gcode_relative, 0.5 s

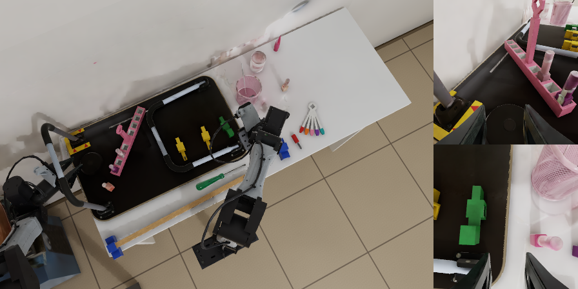R 295 -479 100, 55 2 -83, 7 -100 2, 32. L 441 74 99, 41 -87 -26, -91 -42 0, 36. Camera 15 -224 1249, 23 -12 -97, -45 -89 0

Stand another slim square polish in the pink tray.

T1 G91 G1 X-4.0 Y-29.4 Z-1.6 A-0.2 B-0.1 C-0.7 S32.2
T2 G91 G1 X0.0 Y0.0 Z0.0 A0.0 B0.0 C0.0 S36.4
